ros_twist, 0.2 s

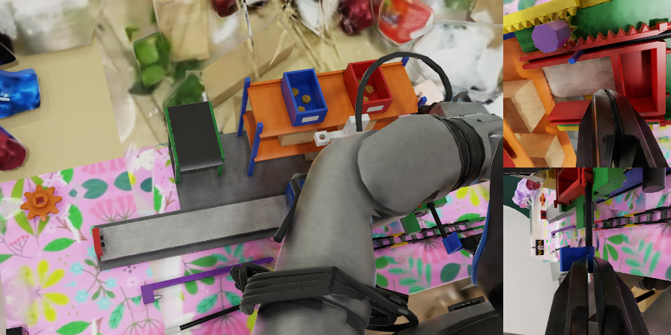R 145 -172 95, 49 75 -44, -2 -49 -87, 4. L 251 -121 96, 19 -4 -98, -95 26 -20, 0. Camera 20 194 715, 40 -21 -89, -28 -95 10

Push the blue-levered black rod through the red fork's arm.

right_twist: {linear: {x: 0.015, y: -0.002, z: -0.001}, angular: {x: -0.01, y: -0.01, z: 0.01}}
right_gripper: {position: 0.000}
left_twist: {linear: {x: -0.002, y: 0.000, z: 0.000}, angular: {x: 0.00, y: 0.00, z: 0.00}}
left_gripper: {position: 0.000}
